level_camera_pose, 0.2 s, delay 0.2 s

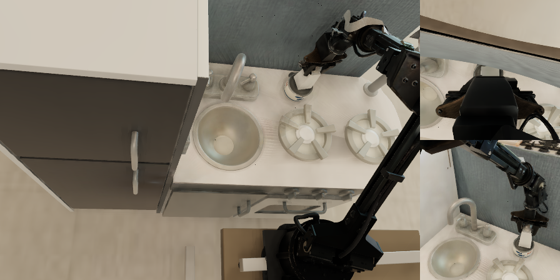R 353 608 422, -2 100 9, 97 0 23, 29. Camera 701, 18 92 35, 98 -19 0
R588652355498600509597500523029

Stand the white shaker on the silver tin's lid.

R588652355497600507597501523022
